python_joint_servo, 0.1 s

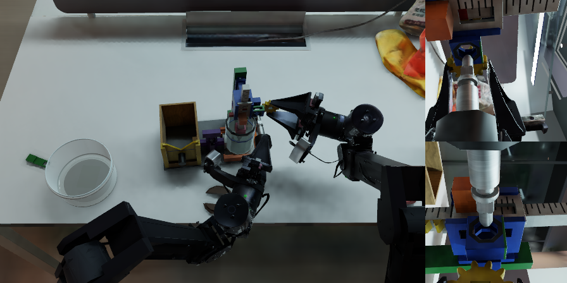R joints 2 128 77 69 -73 -74, 495 -107 171, 22 97 7, 1 -7 100, 39. L joints -56 124 64 70 -39 -78, 398 -81 173, 96 -27 10, -12 -5 99, 33. Camera -4 -5 852, 51 4 -86, 6 -100 0
right.servo_j([0.031, 2.242, 1.337, 1.204, -1.271, -1.297])
right.gripper.move(0.039)
left.servo_j([-0.975, 2.158, 1.109, 1.217, -0.685, -1.369])
left.gripper.move(0.033)

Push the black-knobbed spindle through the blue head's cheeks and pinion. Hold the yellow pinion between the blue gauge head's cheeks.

right.servo_j([0.041, 2.230, 1.332, 1.199, -1.262, -1.316])
right.gripper.move(0.000)
left.gripper.move(0.000)
